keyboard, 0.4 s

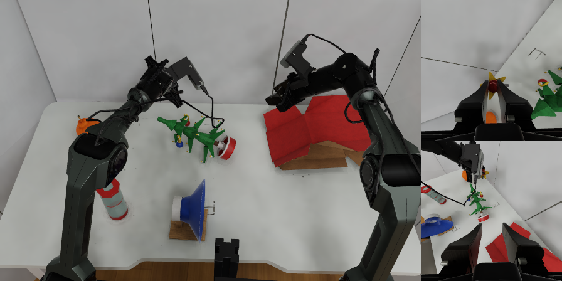R 168 691 692, -59 71 38, 55 1 83, 41. L -131 777 830, -1 70 72, 54 61 -58, 17. Camera 980, 0 79 62, 100 0 0

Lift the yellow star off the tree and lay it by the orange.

R> x1 L> a37 f23 s21 k4 q7 l6 x15
